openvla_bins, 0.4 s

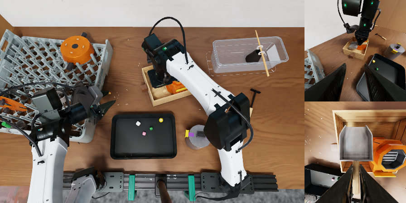R 36 -76 744, -4 24 97, 95 -29 11, 14. L -147 -11 620, 74 -41 54, 61 74 -27, 39. Camera 789, 0 -33 -94

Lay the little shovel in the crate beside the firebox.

126 124 147 141 126 129 0 128 128 128 128 128 128 113
